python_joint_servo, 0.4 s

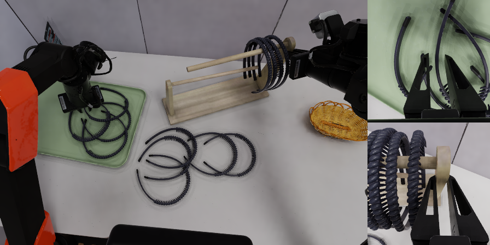R joints 8 109 -95 15 15 -8, 501 -218 215, 78 36 -51, 42 -91 0, 12. L joints -9 123 -102 63 17 -38, 383 326 41, 8 26 -96, 52 -83 -18, 17. Camera 67 -3 657, 44 5 -89, 11 -99 0
right.servo_j([0.135, 1.909, -1.654, 0.257, 0.254, -0.140])
right.gripper.move(0.012)
left.servo_j([-0.149, 2.140, -1.778, 1.098, 0.291, -0.664])
left.gripper.move(0.017)

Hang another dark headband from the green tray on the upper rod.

right.gripper.move(0.000)
left.servo_j([-0.149, 2.140, -1.776, 1.097, 0.291, -0.664])
left.gripper.move(0.000)
